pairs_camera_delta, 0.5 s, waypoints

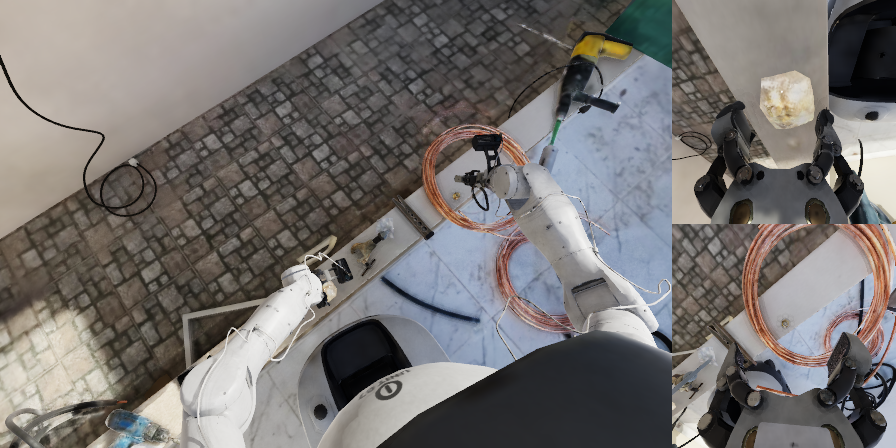R 427 -143 1009, -3 -20 98, 100 -6 2, 120. L -51 211 1053, 16 21 97, 40 88 -25, 89. Camera 1099, 0 -28 -96

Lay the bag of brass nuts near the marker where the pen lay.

R: position x=+0 y=+0 z=+0 rotation rx=-0.3 ry=+0.3 rz=+0.2 grip=+1 | L: position x=-23 y=-12 z=-101 rotation rx=+0.0 ry=+0.0 rz=-0.6 grip=+31
